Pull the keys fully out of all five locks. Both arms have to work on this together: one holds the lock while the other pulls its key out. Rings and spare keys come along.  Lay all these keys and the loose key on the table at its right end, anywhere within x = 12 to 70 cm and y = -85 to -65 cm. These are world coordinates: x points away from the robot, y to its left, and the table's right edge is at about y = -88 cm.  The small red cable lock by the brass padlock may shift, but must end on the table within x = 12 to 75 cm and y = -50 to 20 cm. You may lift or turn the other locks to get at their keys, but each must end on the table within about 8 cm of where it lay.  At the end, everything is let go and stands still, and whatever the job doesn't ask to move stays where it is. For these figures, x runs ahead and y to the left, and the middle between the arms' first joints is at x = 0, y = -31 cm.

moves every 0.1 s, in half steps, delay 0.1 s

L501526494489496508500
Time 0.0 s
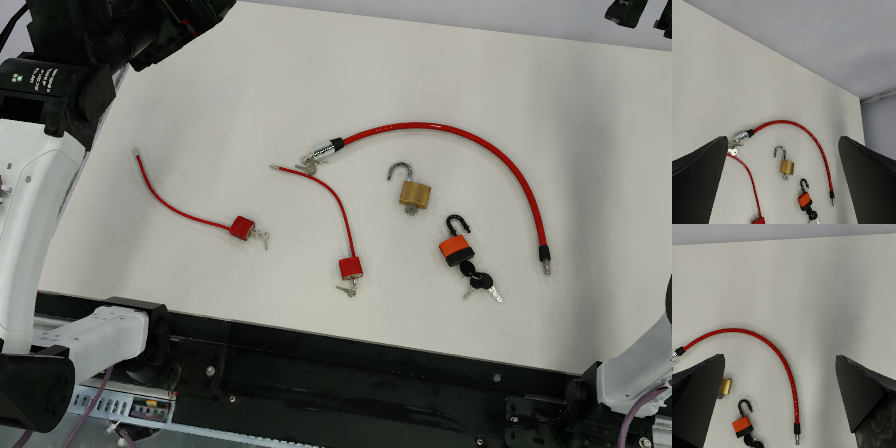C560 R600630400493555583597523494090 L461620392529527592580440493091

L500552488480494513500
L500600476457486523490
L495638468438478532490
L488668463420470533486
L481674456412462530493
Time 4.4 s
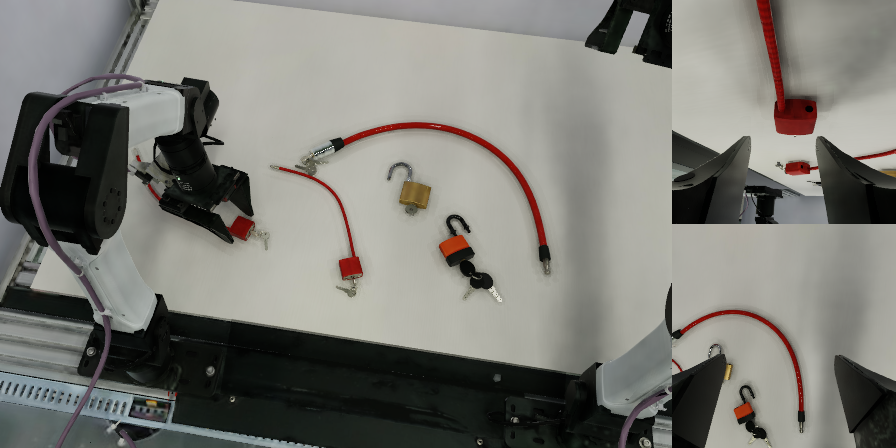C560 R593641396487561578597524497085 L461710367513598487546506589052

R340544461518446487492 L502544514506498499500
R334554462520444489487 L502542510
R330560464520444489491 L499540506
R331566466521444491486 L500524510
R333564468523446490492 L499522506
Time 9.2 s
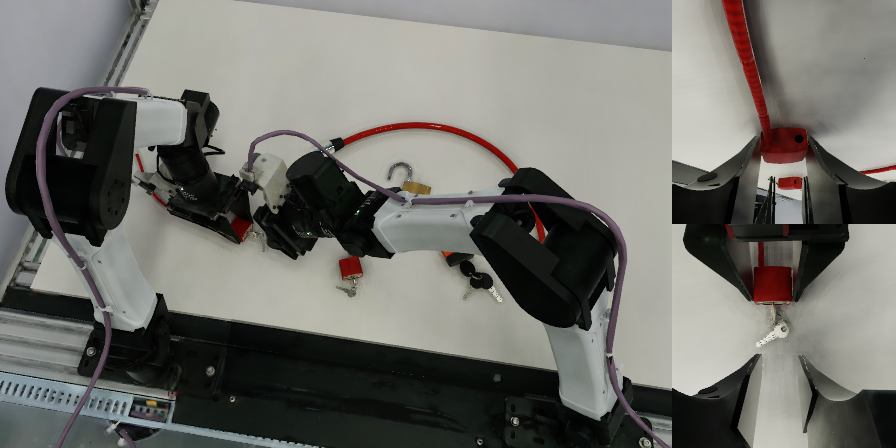C560 R476709363430564532544503590028 L461715368515598490544502590034

R465486510505498507500
R447490512506498509500
R434494517508498511500
R430500515508498511500
R440504516506498509500
R448502518505500507500
R464494516505502507500
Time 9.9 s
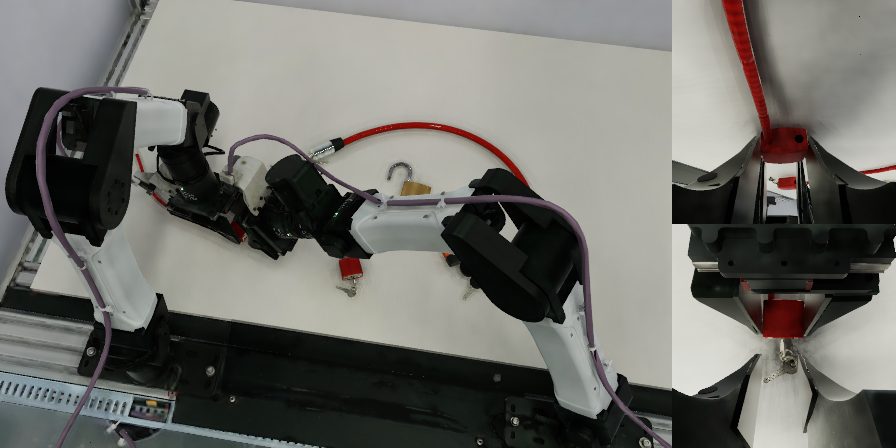C560 R467712365429562532542502591028 L461715368515598490544502590034

R474488512505502507500
R485486504503502506500
R492488503501502504500
R492488503501500504472
R492488503501500504472
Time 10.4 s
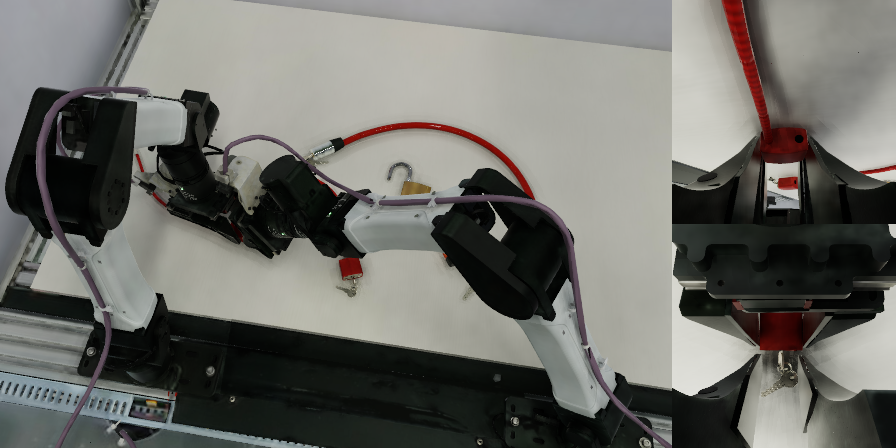C560 R466713366429562533543502590023 L461715368515598490544502590034

R492488503501500504482
R492490499500500502490
R492490499500500502490
R492490499500500502490
R502470498503500506490
R512450498506498509490
R524446488506496509490
R536444482506494509490
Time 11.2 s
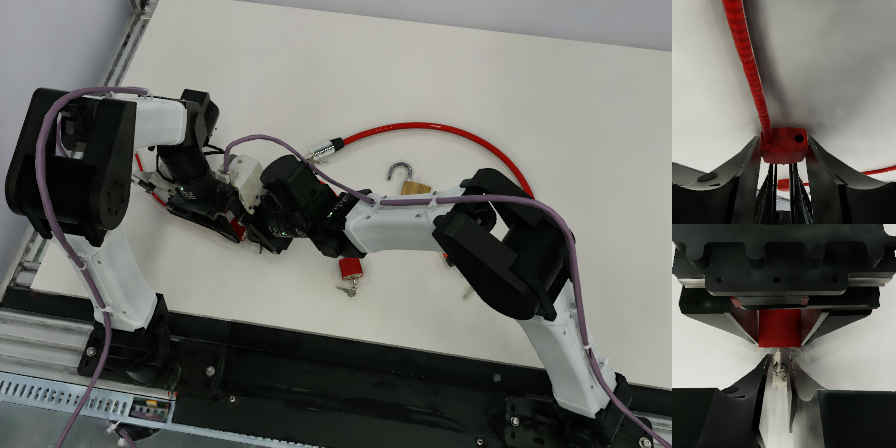C560 R467713365429562533543501590009 L461715369515598491544502590034

R535444480506494509492
R531452481506492509500
R521460493507494509500
R510464500507494509500
R503484508505500505499
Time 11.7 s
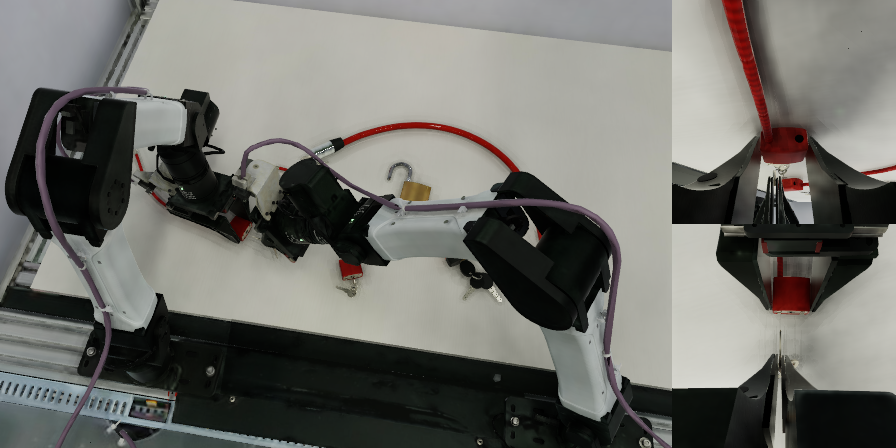C560 R473709361428561532542502591002 L461715369515598491544502590034

R505504505500504500499
R505504507
R505504507
R505504505
R503502506
R505504505
R505504505
R505502505
R503502506
R505504505
R505504505
R505504505
R505504505
R505502505
R503502504
R517476503 L500500500498500500518
R531450501 L500498500498500500518
R572406509500504500499 L500496500500500500517
R608364519502508500499 L500492502
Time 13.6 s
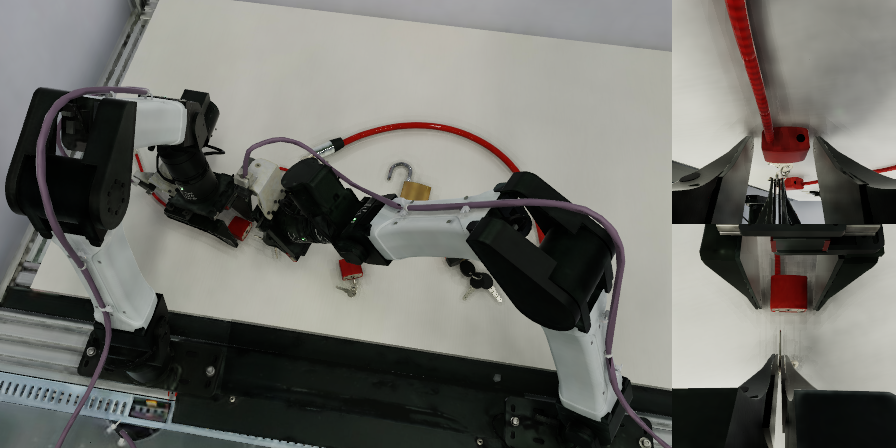C560 R474707361428562532543502590001 L461715368515598490544502590049

R655378532502518502499 L500468502
R682420538502524502499 L500444502
R705488528497528496499 L519398495502512500500
R709530526493530491499 L540358496504522499500
R702530525493530493499 L585378474506552499500
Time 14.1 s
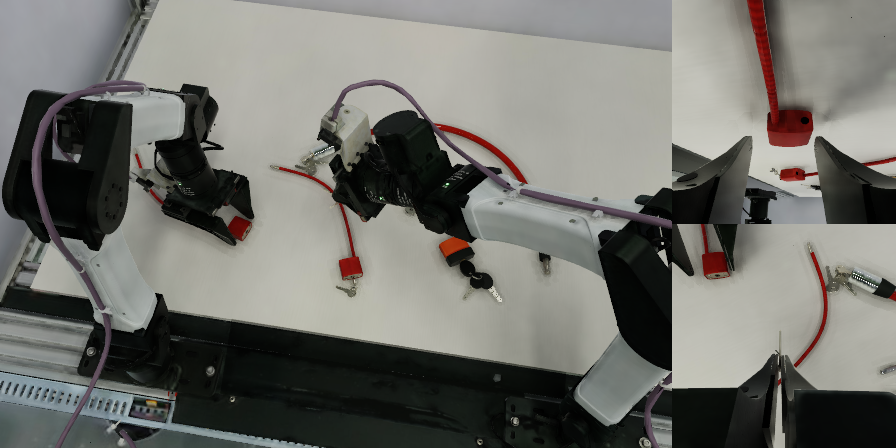C560 R505690370434559547559502580001 L462709368515598489544504589050

R693512528500528498499 L623420444502576500500
R689500531502528502499 L641472419494592503500
R687500531504526501499 L645494418495596505500
R685504529502524502499 L642502437498592502500
R683508528502522500499 L641500445502592500500
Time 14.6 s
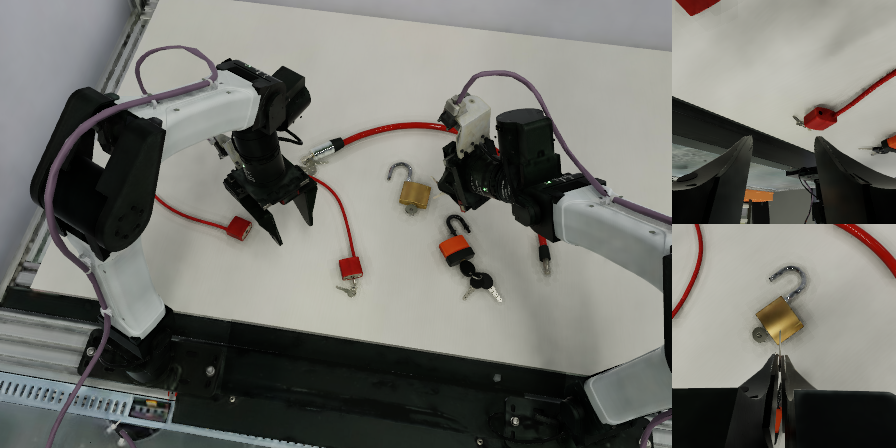C560 R547693379451561563580502560001 L487699358508598484583503556050

R680510526500522500499 L615514459502576498500
R678510524500520500499 L590530469502560498500
R674516525498520500499 L546542485502536500500
R675514533498520500499 L522544501502518498500
R673502541502520502499 L516524512505510495500
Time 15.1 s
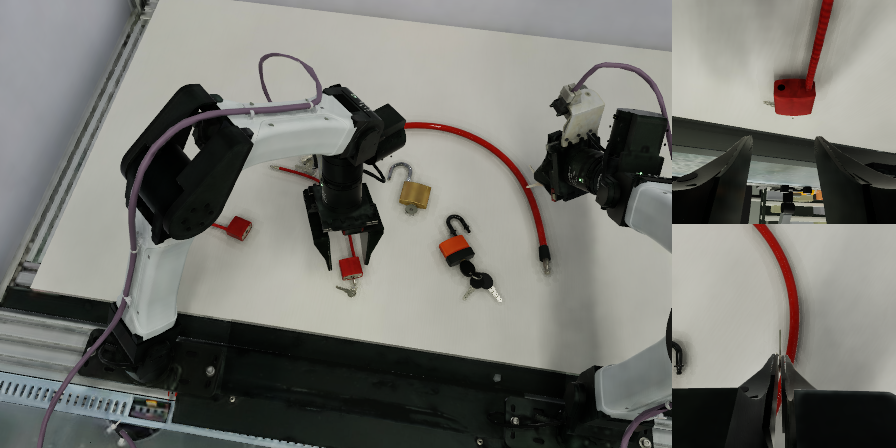C560 R587697385470562572593503537001 L506706350499598479598505518050

R672496548506520501499 L512512512507506495500
R655506542506516501499 L507504507505504495500
R636520537504512501499 L505500505506504497500
R595540527 L505500503
R569552526504498499499
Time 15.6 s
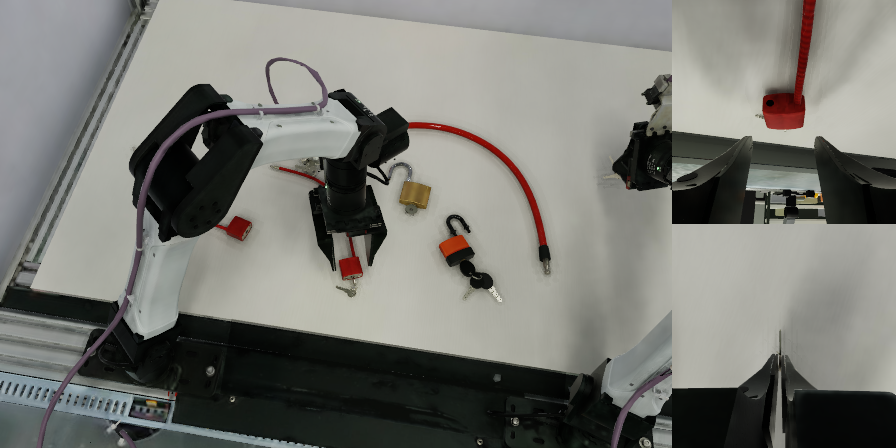C560 R621701392485563576599503517002 L508708351501598481599503517050

R542548522508492499499
R532538523510490496499
R522510525514490496499
R516488524514490496499
R506488515510492496499
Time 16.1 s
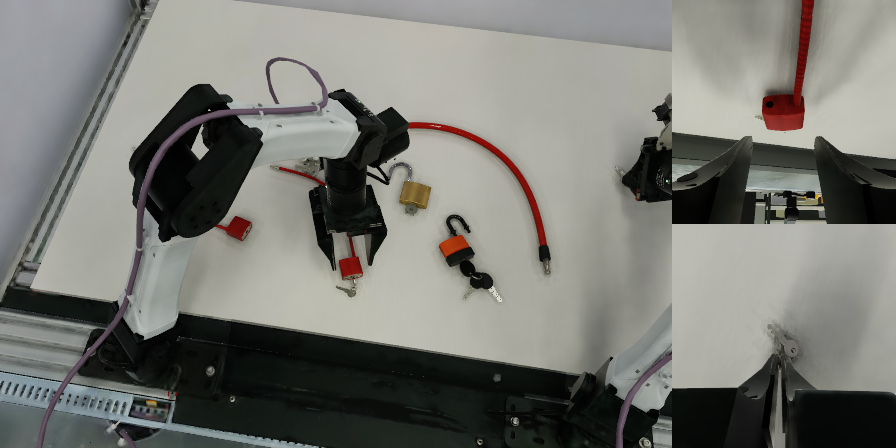C560 R629712394485563576599504515002 L508708351501598481599502516050

R502488512508492499499
R502488512508492499499
R502490510506492499499
R502490510506492499499
R502490510506494499499
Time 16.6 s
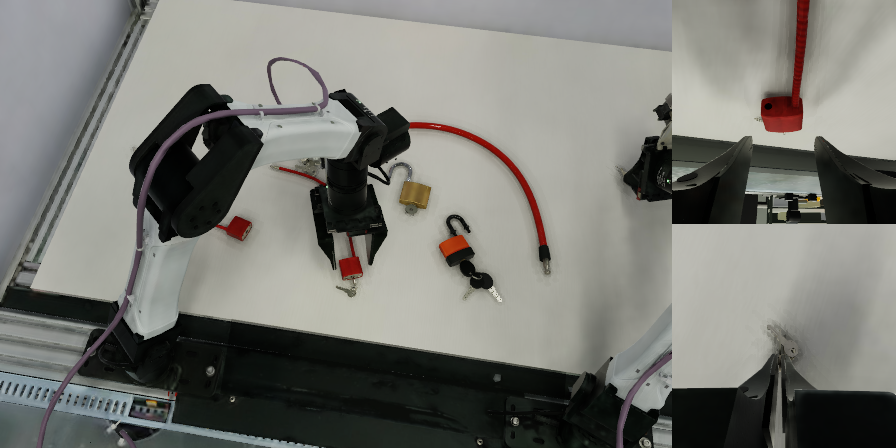C560 R630712394486563577599503516002 L508708351501598482599502515050

R502488510506494499499
R502488510506494499499
R502490510506494499499
R502490510506494499499
R502488510506494499499
R502490510506494499499
R502490510506494499499
R502488510506494499527 L498514500498494498500
R500490510506494499527 L498530502498490498500
R501490508506494499523 L498542502498488498500
R499490508506494499500 L505546505500490498500
R495462505506494499500 L507548509500490498500
R488436502504494499500 L507550509500492498500
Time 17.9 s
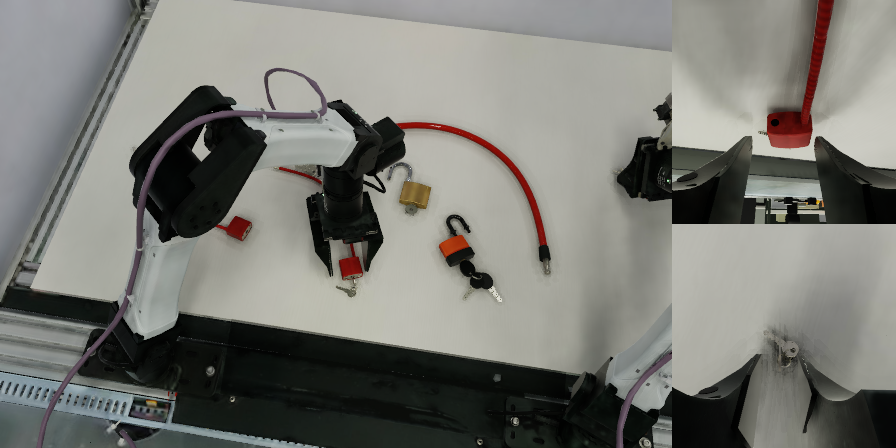C560 R630712395486562577599503516027 L507713351501598483599502517050

R444408480504494499500 L505542505498494500500
R404382458506494499500 L503532504496494501500
R358402433506494499500 L503510504498496500500
R324452412 L501498504498498502500
R316504402493498505500 L501498504498498502460
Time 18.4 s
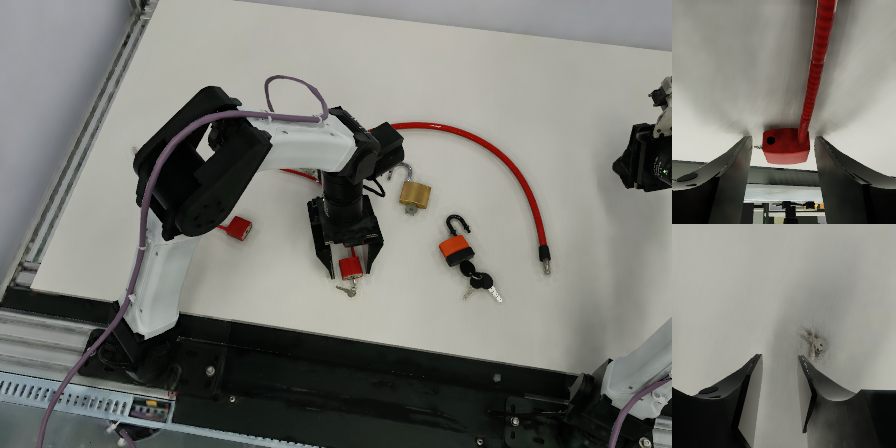C560 R617696389485559580598499519027 L507715351502599483598501517050

R326526400491504506500 L503500504498498502460
R340516410496508503500 L505500505498498502460
R352500420502510502500 L505500505498498502467
R370496432506514501500 L505500505498498500467
R382500436504516501500 L505500505498498500467
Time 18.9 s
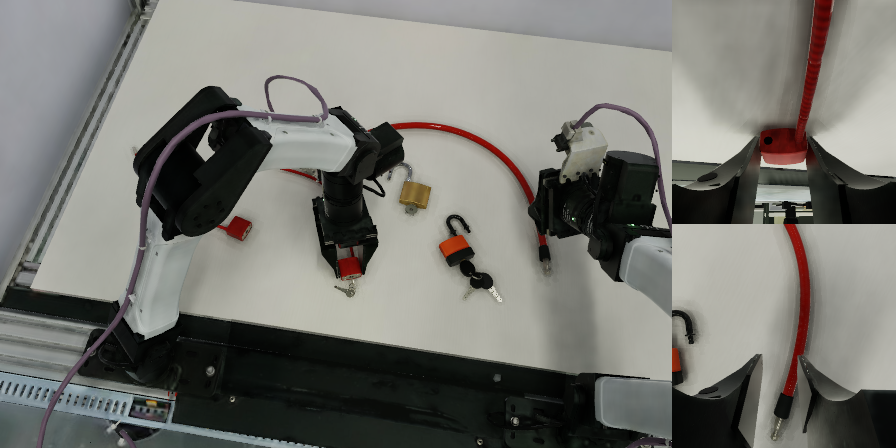C560 R580699370479562576597502526027 L507715351502599483598501517034

R395508438500518502500 L505500505
R403510440500520500500 L505500505
R411512439498520500500 L505500505
R417518436496520499500 L505500505
R417520434495522497500 L503500504
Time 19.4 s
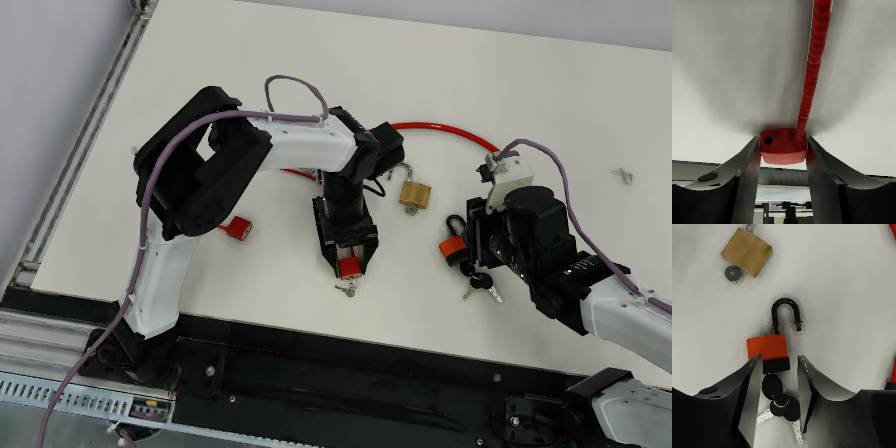C560 R552698358476560577596502528027 L508715351502599483599501517034

R413520435495522497500
R398514433499522496500
R385498437504522499500
R376494445506524501500
R377500451506524501500
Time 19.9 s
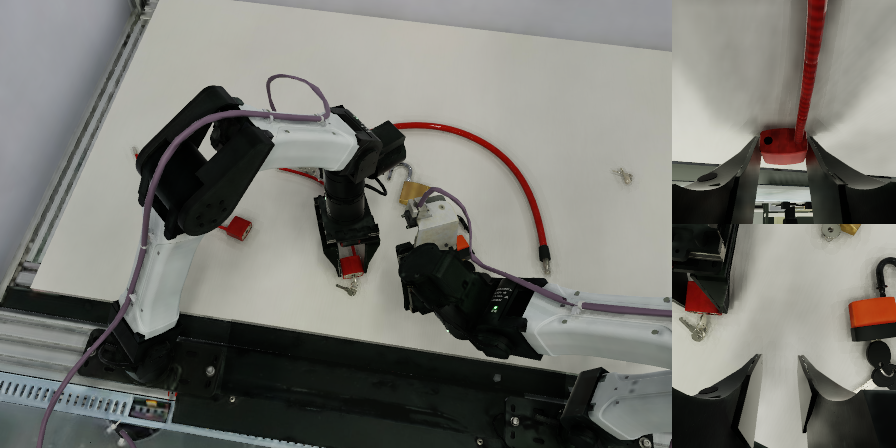C560 R528703342477563574596501529027 L508715351502599483599501517034

R405518477506524499500
R429530499506520499500
R469530521508518497500
R489522532508514497500
R496502529508510501500
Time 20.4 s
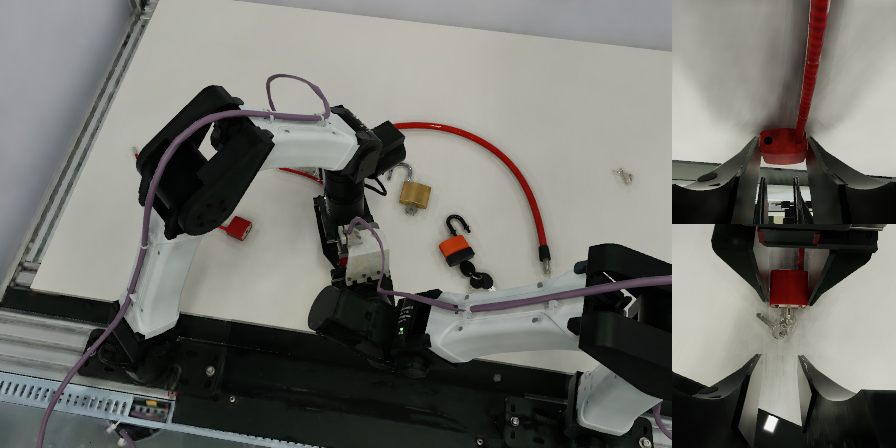C560 R509710336482564574597500523027 L508715351502598483598501517034

R494488525509508505500
R495482521509506503500
R499484518508506501500
R501486516508506499500
R503486516508506499500
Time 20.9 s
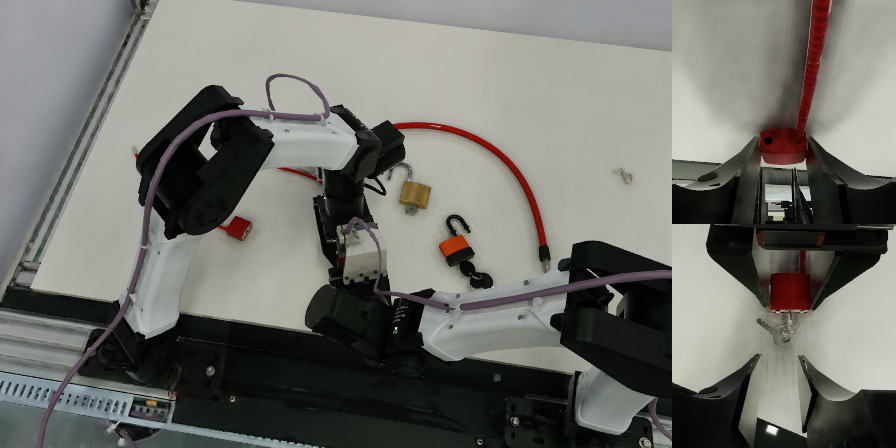C560 R508711338482564575598501522027 L508715351502598483598501518034

R501486516508506499500
R503486516506506499500
R503486516506506499500
R503486516506506499500
R503486516506504499500
R502486514506504499500
R502488512506504499500
R502490510506504499500
R502490510506504499500
R502490510506504499500
R502490510506502499500
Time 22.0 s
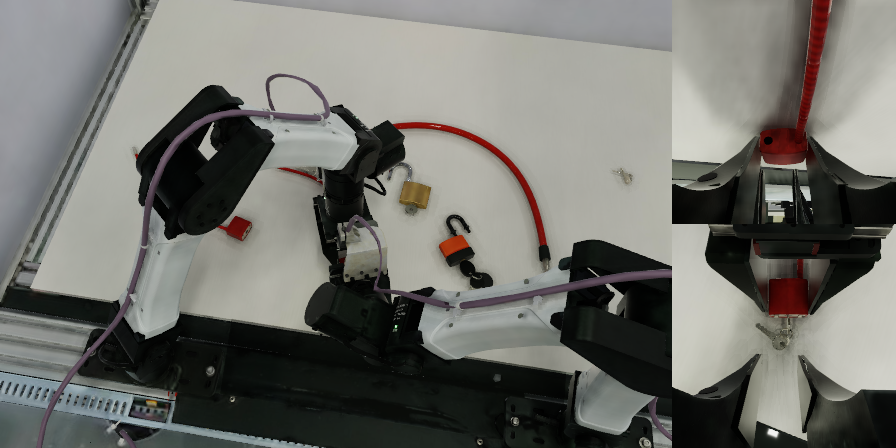C560 R509710338483563576598501521027 L508715351502598483598501518034

R501490508
R501490508
R501492508
R503492508
R503492508
R503492508
R503492508
R503492508
R503492508
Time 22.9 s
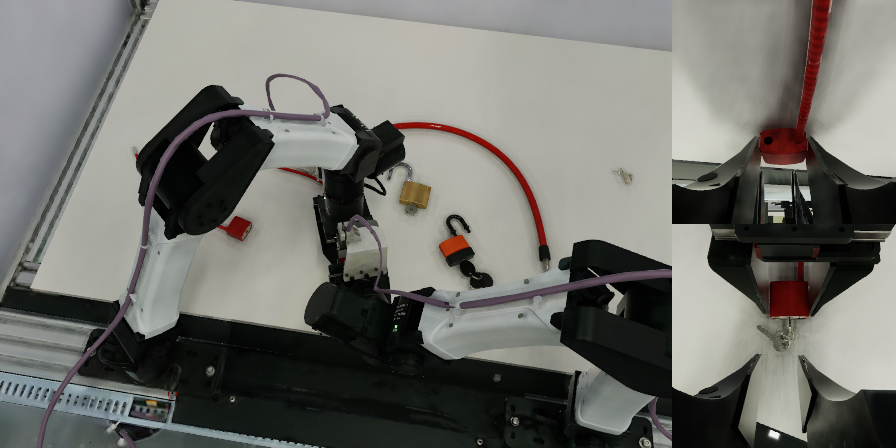C560 R508710339483562576598502520027 L508715351502598483598501518034

R501494506
R501496504
R500496502
R500496502
R498496502
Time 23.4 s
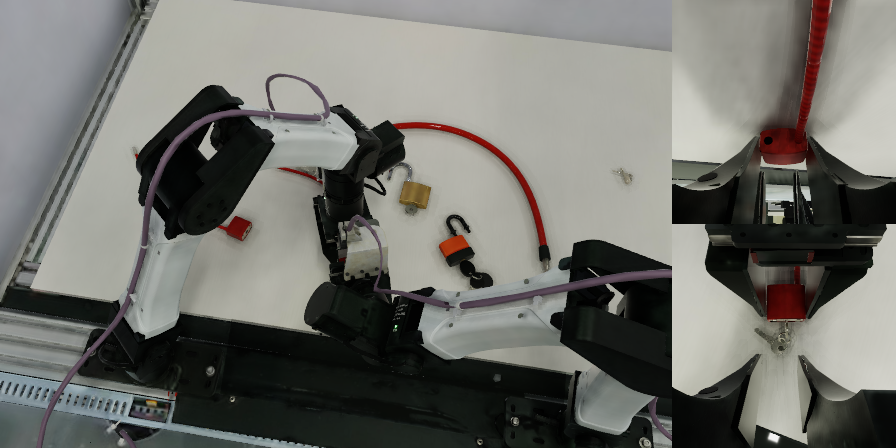C560 R509709339484561577598501520027 L508715351502598483598501518034

R498496502
R498496502
hold
R504508510498498498500
R505518519498494498500
R504526528498494498500
R502534526496492499500
R499540516493490497500
R495540509493490497500
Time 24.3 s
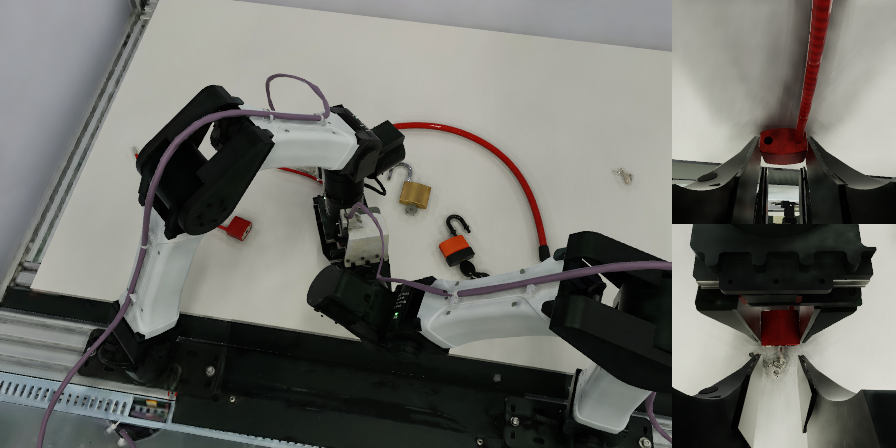C560 R509710345484559579598501518027 L508715351502598483598501518034

R496532501494490499500
R497526492494490499500
R500520490494494499500
R504518489494496499500
R504518489494496499472
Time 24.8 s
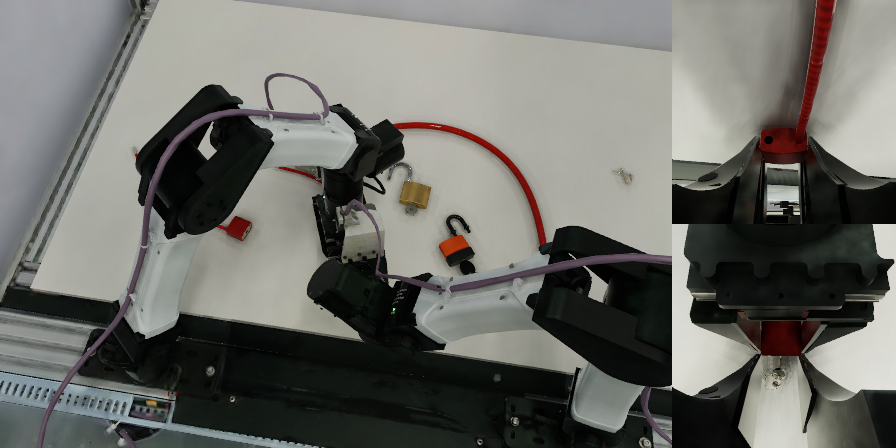C560 R508711347483559579598501520027 L507715352502598483598501518034

R504518489494496499472
R502518489494496499482
R502518489494496499500
R502518489494496499500
R502518489494496499500
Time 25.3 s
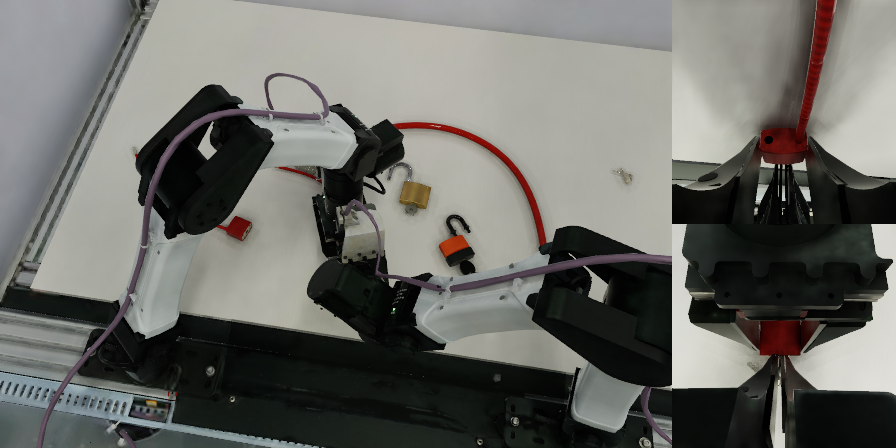C560 R508711347483559579598500520001 L507715352502599483598501518034

R510514474494498499499
R518512459
R523506444
R528500433
R528494435
R526486449
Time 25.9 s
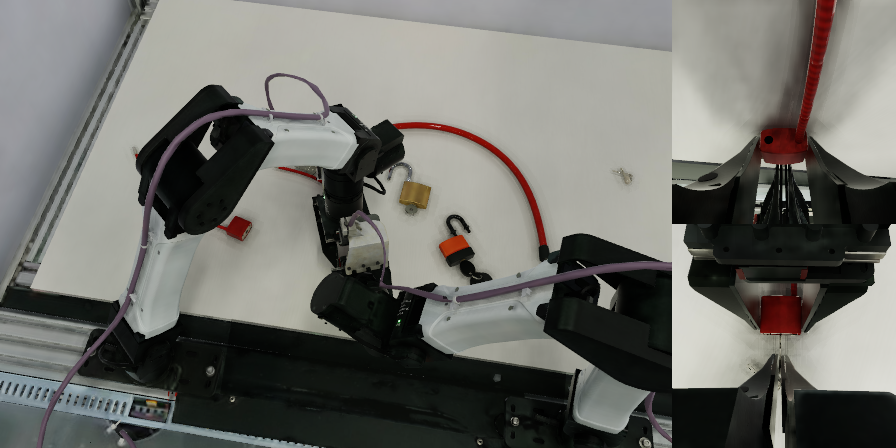C560 R509712342481561577598502522001 L507715352502598483598501518034

R528490469
R527496481501506496499
R521502491501504496499
R514504496
R511504494
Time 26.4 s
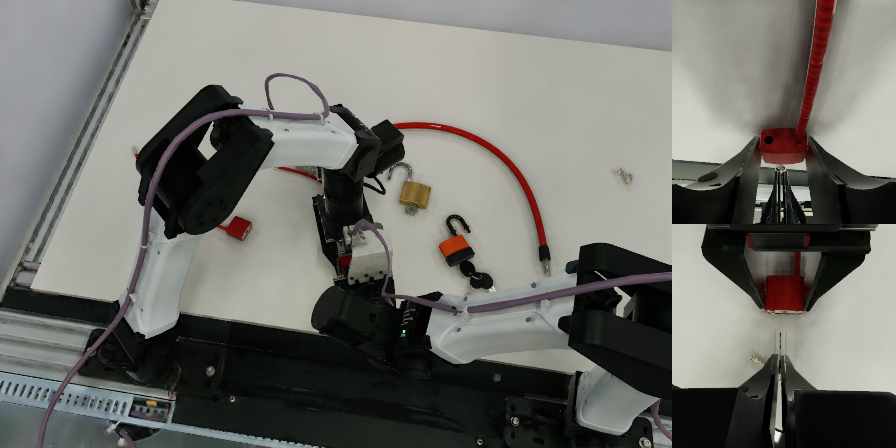C560 R509710338481561577598503522001 L507715352502598483598501518034

R511504494
R511504494
R511504494
R511504494
R511504494
R511504494
R512506496
R510504498
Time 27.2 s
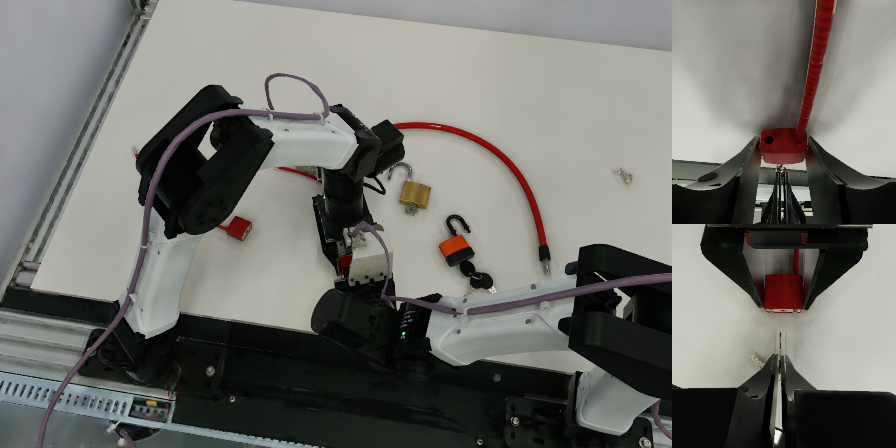C560 R510710338482561577598502521001 L507715352502598483598501518034

R506502499
R506502499
R506502499
R504502499
R504502499
R504502499
R504502499
R504502499
R504502499
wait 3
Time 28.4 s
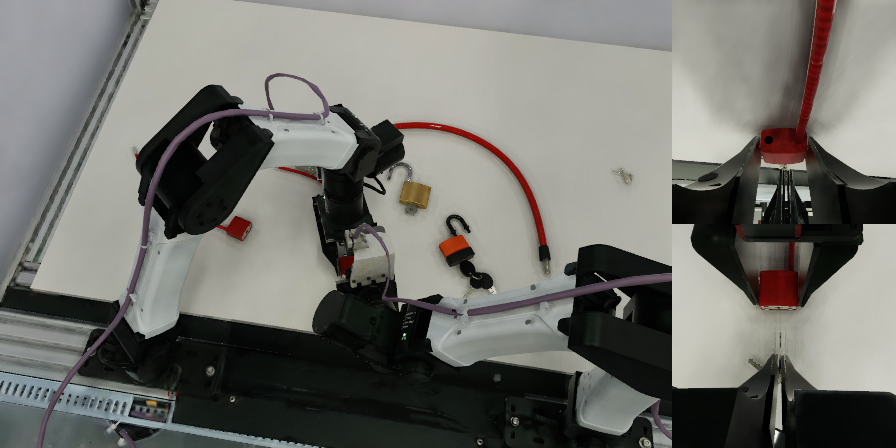C560 R511711337483561577598501521001 L507715352502598483598501518034

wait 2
R505480493
R510462488
R536414494
R555370503
R602382520500502502499 L497488480
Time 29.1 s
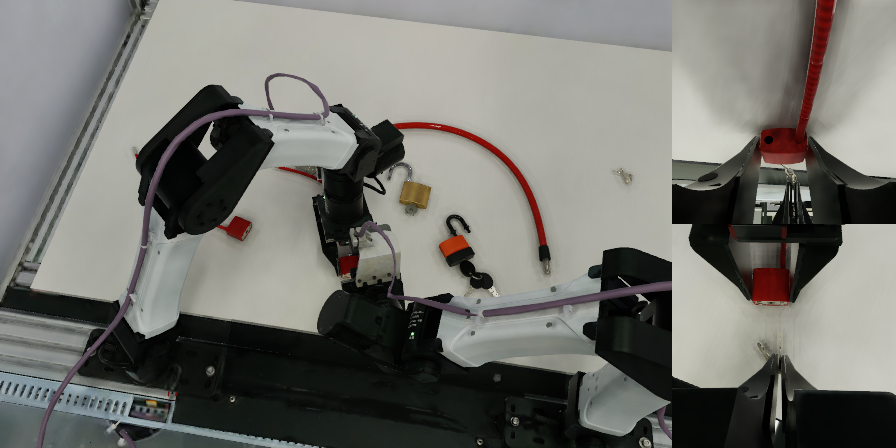C560 R514705336483561577598501521001 L507715352502598483598501518034

R641416532499504496499 L492476461
R674478537494504489499 L490486451
R683522530491500483499 L489496445
R660532523490496485499 L496504460
R633524521493490491499 L496512472
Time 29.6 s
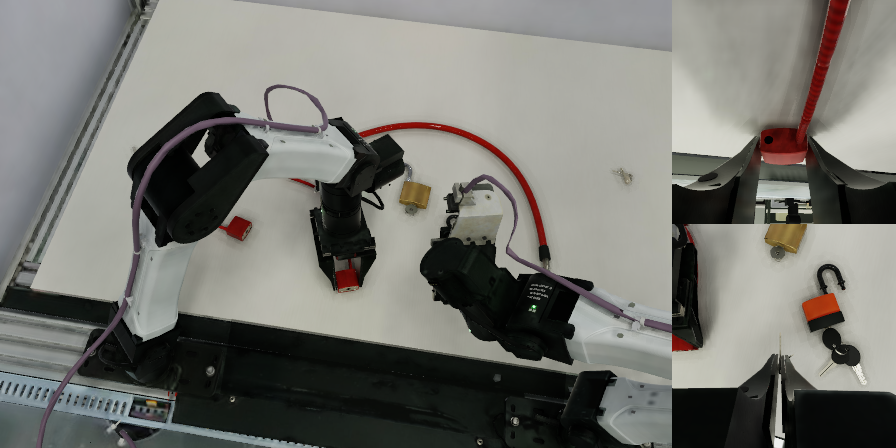C560 R544691343491558581600503509001 L506715345501598482599502517034

R602514520493486495499 L497510482
R588514520493482497499 L496510486
R574510521496480499499 L496508488501498504519
R566512520496478499499 L492506489499498506519
R558506523500478502499 L492502489499498506518
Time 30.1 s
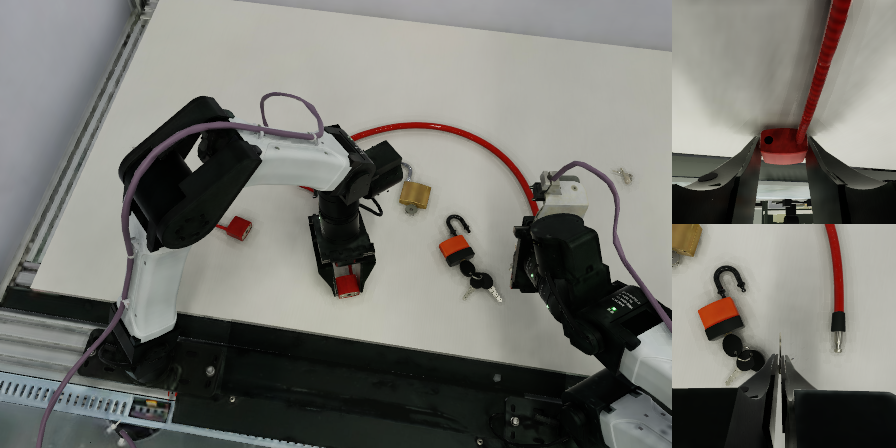C560 R572694347500561579600501500001 L507715343504598483598499519041

R555498528503476504499 L486502490499500508500
R560494535507476505499 L485472492499500508500
R563490541511476504499 L485442492499500508500
R572490547513476504499 L493388497499498506500
R579486554514476502499 L513336508
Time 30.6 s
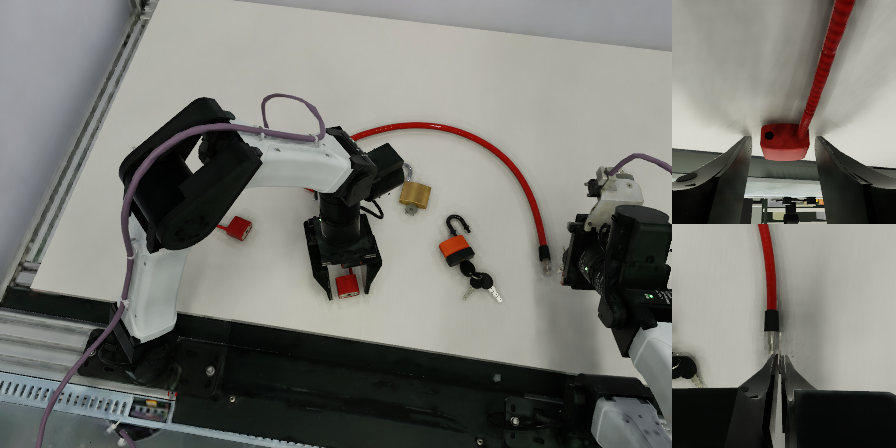C560 R591699349504566575600501495001 L506714341502598481598502518051

R601480563518478501499 L566344532512492496505
R619470576524478498499 L598380541514486496505
R619470584532478495499 L610440541511480502507
R609482584533476491499 L614490543506476509500
R579500575531474489499 L602510545506476509506
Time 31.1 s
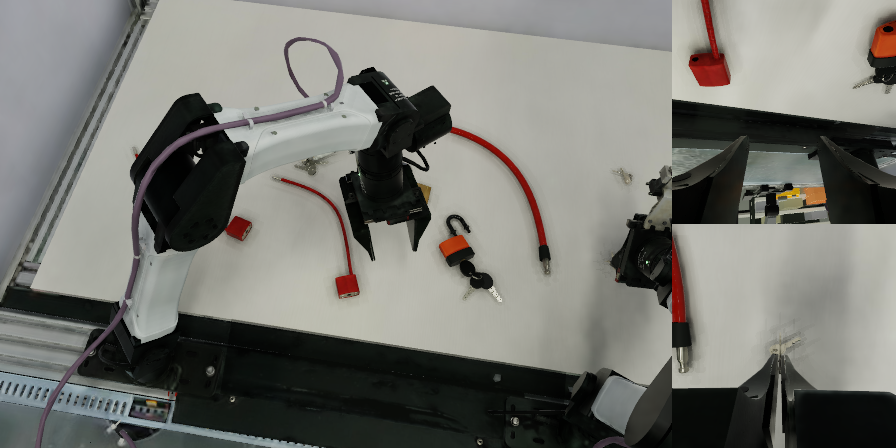C560 R614707351502572570599507490001 L525693349510599489597492522057

R564504571532476487499 L598502545509476507500
R549498565532478487499 L586496543511478504500
R543492556530482487499 L577498540511480502500
R526492538521484491499 L554524532507484505500
R514494524513488494499 L534548523503486508500
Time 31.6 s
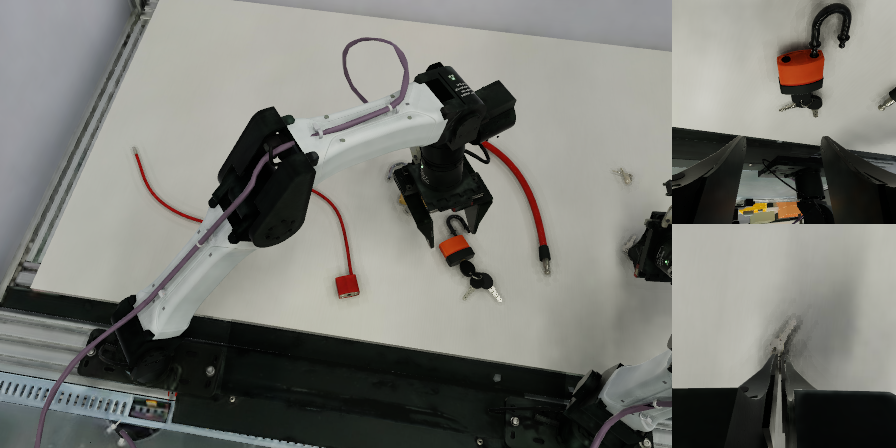C560 R624712359500565576600504497001 L546696357512599494594491532061

R504494515508490497499 L517556516501490508500
R502494512506492499499 L512552514503492506500
R502494512506492499499 L512524512506496499500
R502494512506492499499 L512506512508498497500
R502494512506492499499 L506498511506498499500
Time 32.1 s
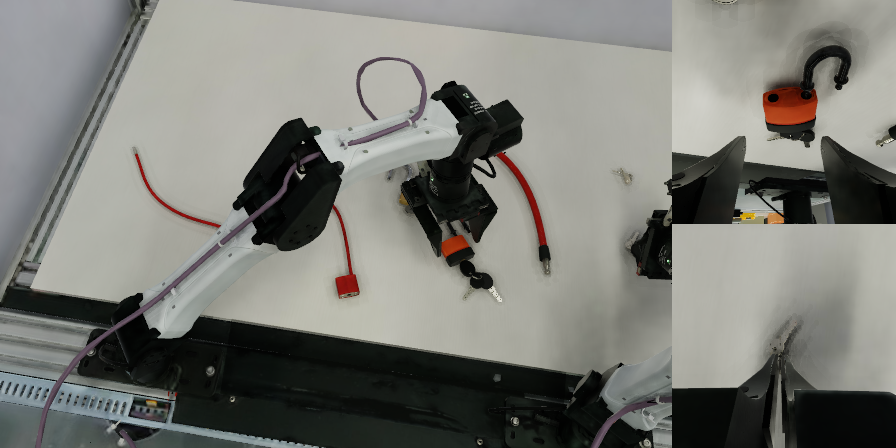C560 R625712360500563577600502498001 L549706358508599493593495535061

R502494512506492499499 L503496508
R502494512506492499499 L501496506
R502494510506492501499 L501496508
R501494508504494501499 L501496508
R499494506 L501496508
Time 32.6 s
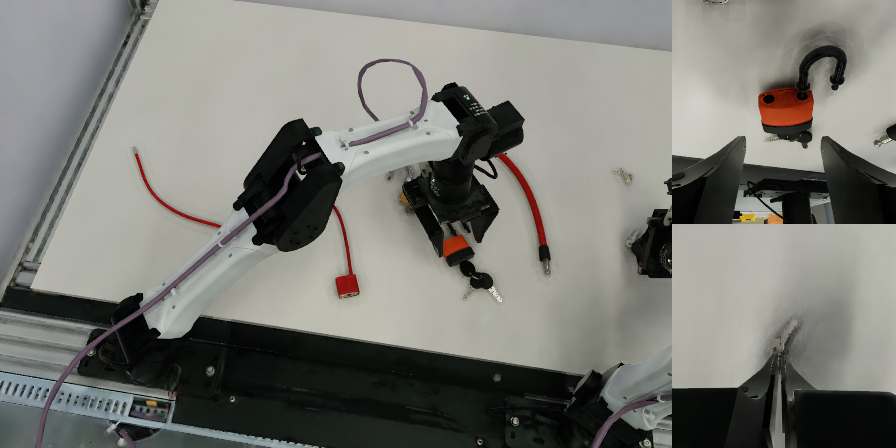C560 R625712361499562578600502500001 L550707358508599493593495535061

R499494504 L501496508
R499494504 L501496508
R499494504 L501494508
R499494504 L501494508
R499494504 L501494508
R499494504 L501494508
R499494504 L501494508
R499494504 L501494508
R499494504 L503494508
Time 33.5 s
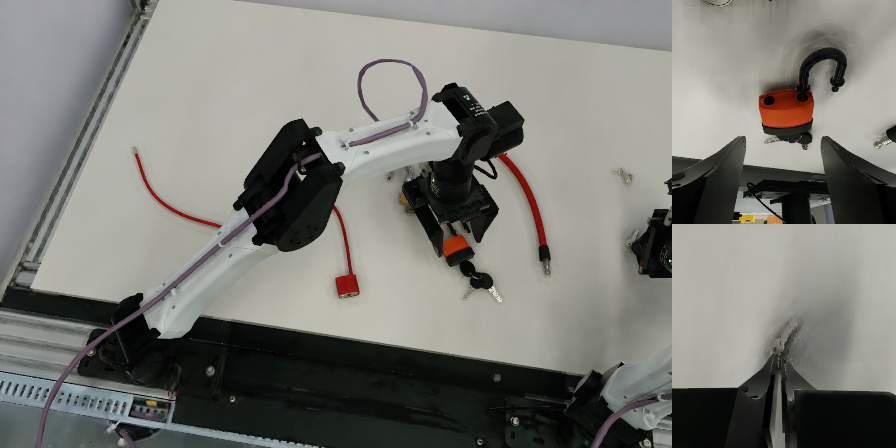C560 R625712361498562578600502501001 L550707359508600494593495536061

R499496504 L503494508
R501496504 L503494508
R501496504 L503494508
R503496504 L503492508
R503496504 L503492506
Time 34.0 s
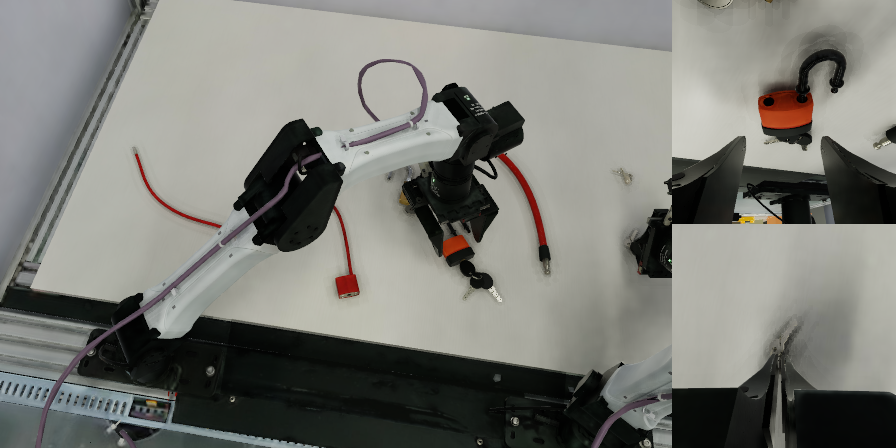C560 R624712361497562578600503502001 L550707359508600494593495536061

R503496504 L503494506
R503494504 L503494506
R503496504 L507506505504496497500
R503496504 L509520507506494497500
R503496504 L509536505506492497500
R503496504 L505546503504492499500
R503496504502500500540 L505546505504494497500
R503496504502500500540 L507540507503496495500
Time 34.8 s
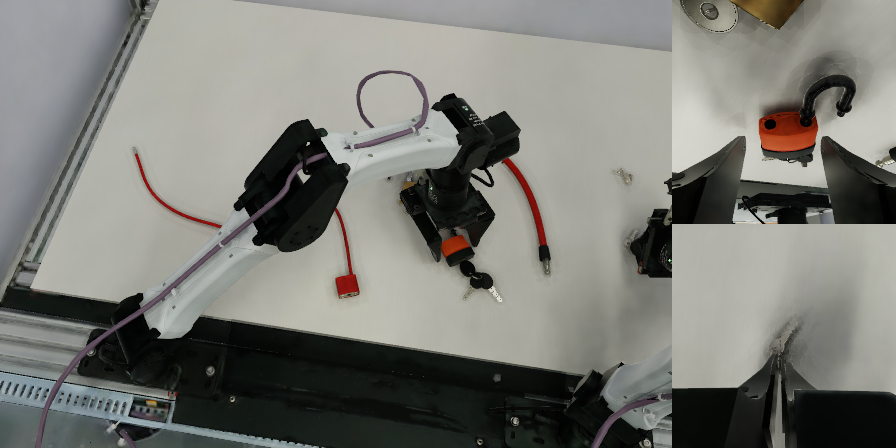C560 R624712361497562578600503502004 L550713359507600495592495539061

R502496502502500500533 L507540507
L505540503
R498480500 L505538503
R496462499 L505538503
R468430491502498498500 L504518501
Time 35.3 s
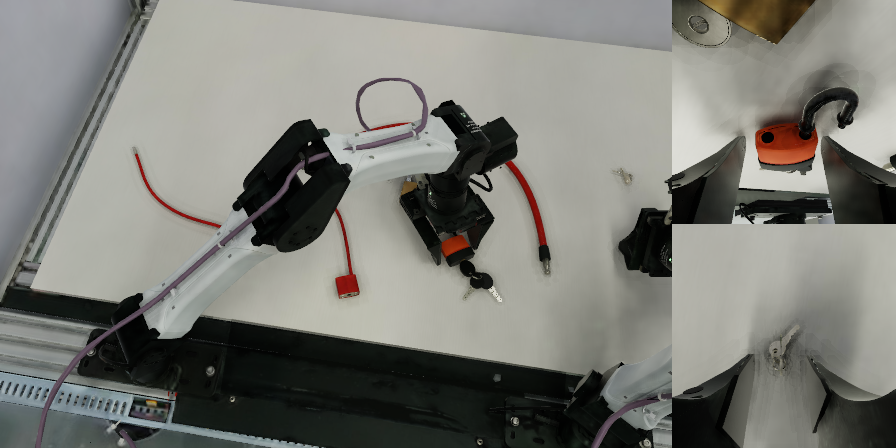C560 R624711361496562578600503502040 L550715359508600496592494539061

R445402484502496498500 L502498500500500500500
R393422466500488500500 L502498502500500500460
R350460451494484503500 L502498502500500500460
R328510434487482508500 L502498502500500500460
R321550417480484511500 L504498499500500500460
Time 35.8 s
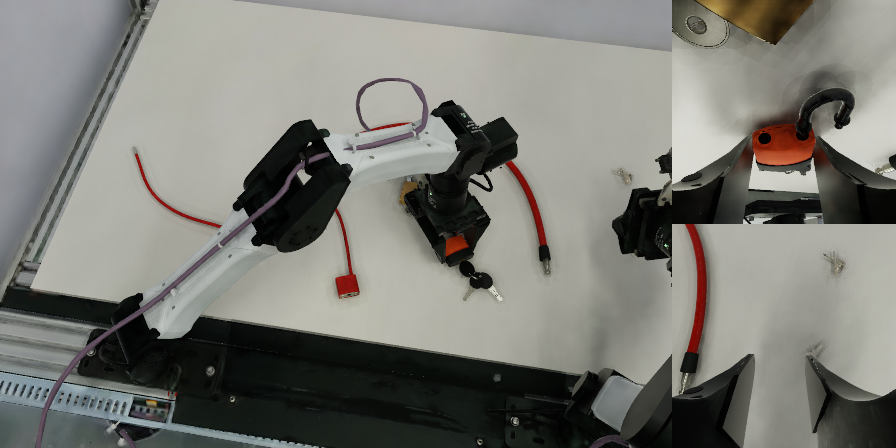C560 R609693360491555583599496513040 L550715359508600496592494539047

R348558421479490509500 L504498499500500500460
R371554429481496507500 L504498499500500500460
R397548439483502505500 L501468504502506498490
R415546447484506503500 L499440508503510495490
R428548455484508501500 L501444506502516498490
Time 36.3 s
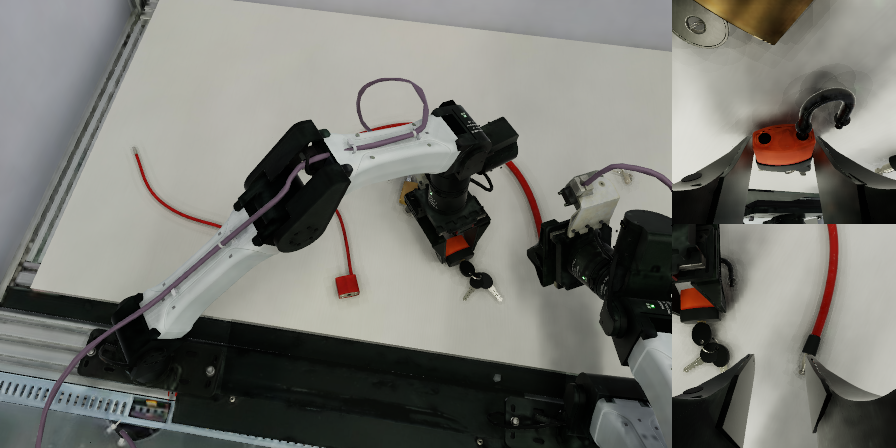C560 R577695350473556578594500533040 L550714359508600496592494539047

R435546462488510500500 L498452502498522498490
R437548476489514498500 L496470501496518501490
R435550488493518497500 L487488496494512503490
R451550512498522498500 L483492497494508503490
R467546532504526499500 L489484498
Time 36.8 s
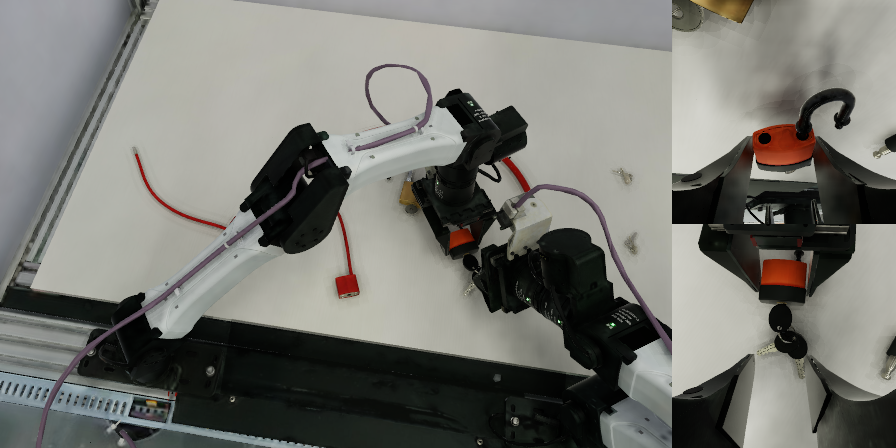C560 R557701342466563570591503542040 L551710360508600496595494531047

R490530542511526502500 L496496499500502498490
R499514545515522504500 L500510498
R501498532517516505500 L500510498
R506492523517514505500
R508494515513512504500 L508490501
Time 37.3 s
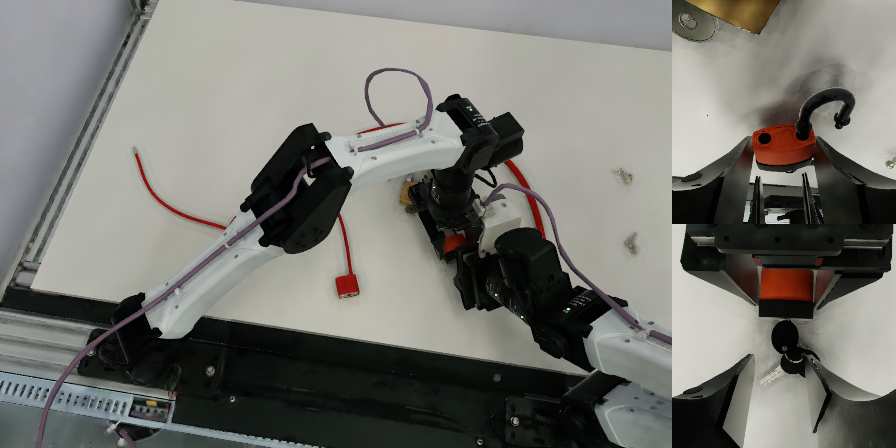C560 R553708346471565570593502536040 L550713359506600495595496531047

R511500508509510503500 L506490499
R513504504506510501500 L504490497
R514506502506510499500 L504490497
R514506502506510499500 L504490497
R514506502506510499500 L504490497
R514506502506510499500 L504490497
R514508502506510499500 L504490497
R514508500504510499500 L504490497
R514508500504510499500 L504490497
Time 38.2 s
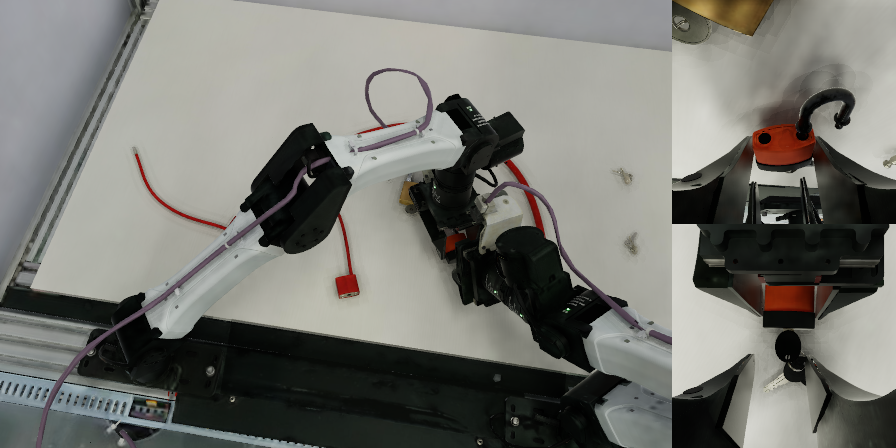C560 R553707347471563572593502536040 L550713359506600495595495531047

R514508500504510499500 L502490498
R522524509507512495500 L502494498
R529540518509512493500 L502496500500500498490
R522544525509512494500 L500494498
R513540530508508497500 L502492498
R507512529512506500500 L502492498
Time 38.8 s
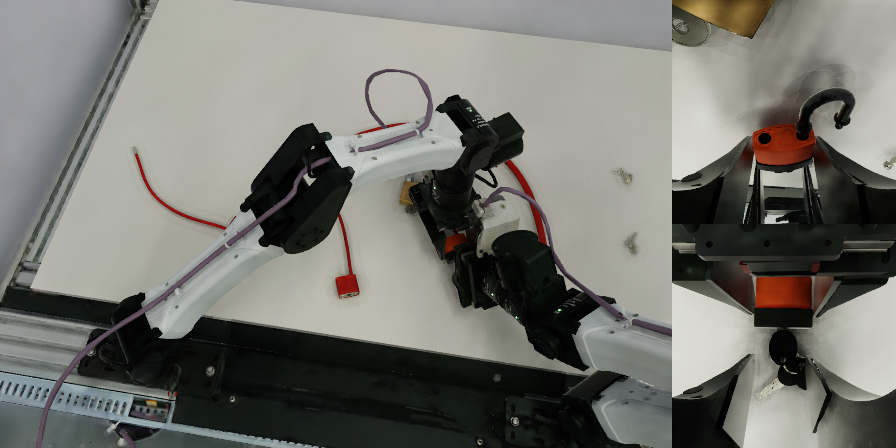C560 R554712349473564572594501534040 L550713360506600496595495531047

R510508513508506501500 L501492496
R507496507508504501500 L501492496
R507496503506504501500 L501492496
R508500501506504499460 L501492496
R510500500506504499460 L501492496
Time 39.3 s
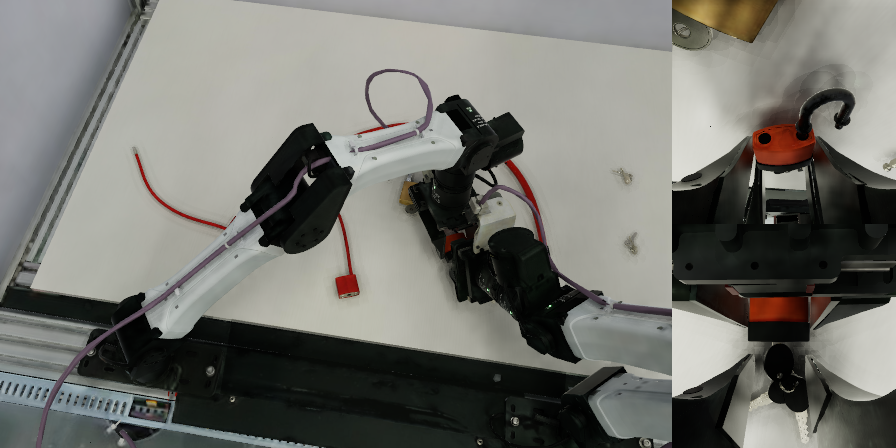C560 R553713351474563573594501533034 L550713360506600497595495531047

R510500500506506499472 L501492496
R510500500506506499478 L501492496
R510500500506504499478 L501492496
R511498502506506499478 L502490498
R518500489506506499490 L502490498
